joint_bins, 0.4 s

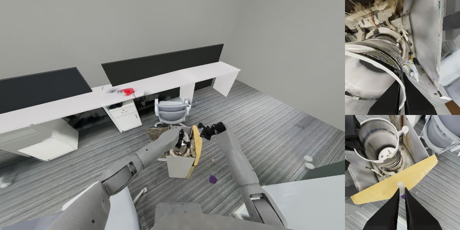R joints -11 -15 7 85 41 -33 74, 603 -187 951, 25 43 -87, 86 -51 0, 12. L joints 35 19 -61 -73 -45 25 81, 540 18 874, -5 2 -100, -94 34 5, 6. Torso joints -91. Base. Camera 159 59 1684, 69 0 -73, 0 -100 0

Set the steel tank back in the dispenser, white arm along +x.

128 128 128 128 128 128 128 21 127 127 125 131 127 128 121 0 128 128 128 128
